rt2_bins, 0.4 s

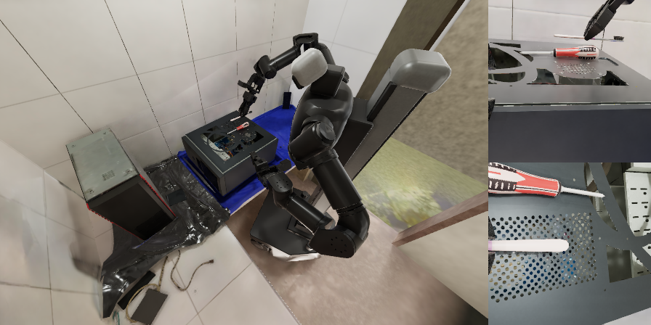R 494 -214 240, 25 47 -85, 88 -48 -1, 11. L 265 96 233, 68 -65 -33, -33 13 -93, 24. Camera 15 706 944, 29 -58 -76, -89 -45 1

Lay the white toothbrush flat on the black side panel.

0 161 177 125 128 128 128 255 128 128 128 128 128 128 189
